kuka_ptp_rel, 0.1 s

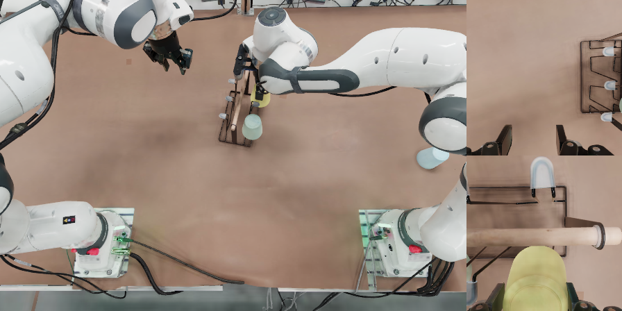R joints 26 32 21 -94 -14 125 -25, 491 -52 143, -1 0 -100, 98 -21 -1, 62. L joints 9 -1 -40 -113 -2 112 -18, 465 224 320, 0 0 -100, -23 -97 0, 46. Camera -42 32 1050, 30 2 -95, -1 -100 -3

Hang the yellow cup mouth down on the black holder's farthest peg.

R: PTP_REL {A1 -0.07, A2 -0.04, A3 0.13, A4 0.00, A5 -0.04, A6 -0.08, A7 0.05}
R: GRIP(22.2)
L: GRIP(46.3)
